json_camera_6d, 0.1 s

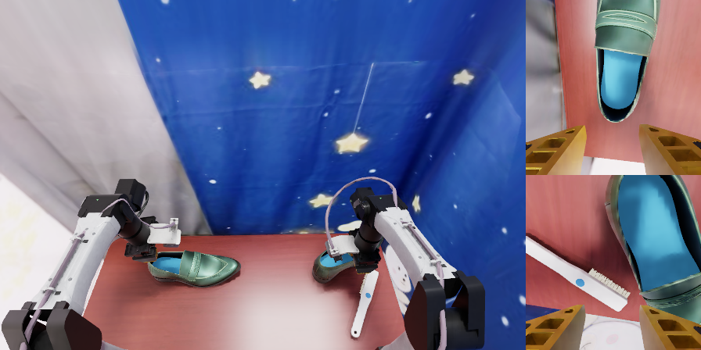R 272 248 783, -2 73 69, -9 -69 72, 40. L -307 204 767, 11 56 82, 9 82 -57, 40. Camera 900, -3 -64 -77
{"right": {"position": [0.272, 0.248, 0.783], "rotation": [-0.996, 0.046, -0.076, -0.087, -0.686, 0.723], "gripper": 0.040}, "left": {"position": [-0.307, 0.204, 0.767], "rotation": [0.989, -0.140, -0.037, 0.094, 0.816, -0.571], "gripper": 0.040}}

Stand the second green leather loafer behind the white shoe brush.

{"right": {"position": [0.257, 0.236, 0.784], "rotation": [-0.961, 0.182, -0.211, -0.278, -0.663, 0.695], "gripper": 0.040}, "left": {"position": [-0.307, 0.204, 0.767], "rotation": [0.989, -0.140, -0.038, 0.094, 0.816, -0.571], "gripper": 0.040}}
